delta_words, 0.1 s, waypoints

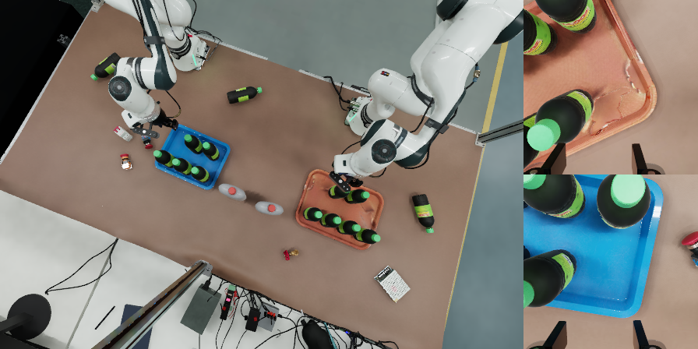R -410 974 384, 0 100 5, -98 -1 22, 61. L 347 963 157, -1 100 -4, -66 2 75, 60. Camera 1193, 1 99 17, 100 -1 0

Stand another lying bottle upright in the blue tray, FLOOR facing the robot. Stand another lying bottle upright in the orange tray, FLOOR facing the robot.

R left 41 down 5 away 35 tipnear 2 cw 19 close 1 L left 26 down 11 away 50 cw 2 tipleft 1 open 1
